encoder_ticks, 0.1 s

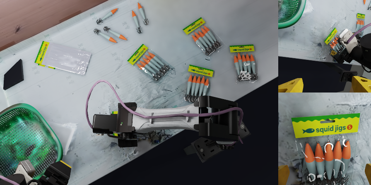R joints 58 106 74 -55 9 -7, 206 -34 57, 16 -5 -99, 89 -43 17, 94. L joints -19 47 65 -77 20 -53, 144 199 254, 35 -49 -80, 34 -73 59, 59. Camera 58 3 1059, 22 -12 -97, -49 -87 0
2705,3258,2889,1423,2155,1974,94,1826,2580,2791,1175,2275,1449,59

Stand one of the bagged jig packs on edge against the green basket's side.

2704,3282,2857,1457,2155,1985,94,1826,2580,2791,1175,2275,1449,58
